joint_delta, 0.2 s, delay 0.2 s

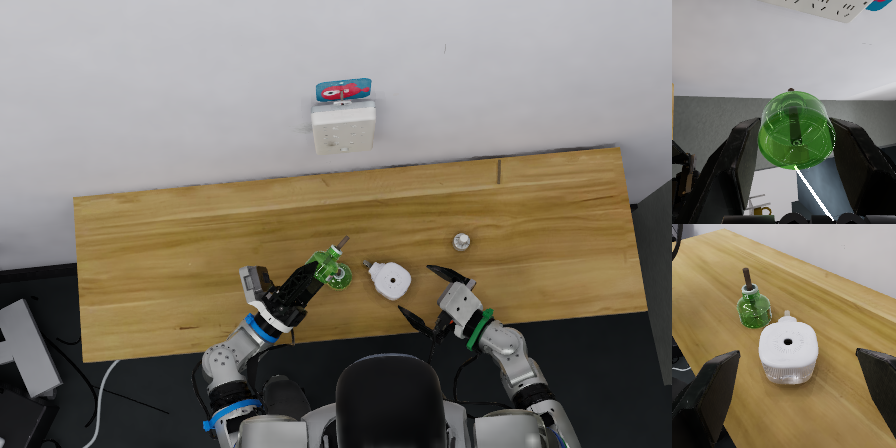R joints 0 -29 21 12 16 -13 33, 239 -73 73, 57 76 -32, 80 -61 -2, 79. L joints -7 13 16 10 -90 66 -37, 255 89 203, 67 -67 32, -10 34 94, 44. Camera 28 64 1481, 22 0 -97, -2 -100 0

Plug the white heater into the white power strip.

R506501507501493499500501 L500500500500500500500456
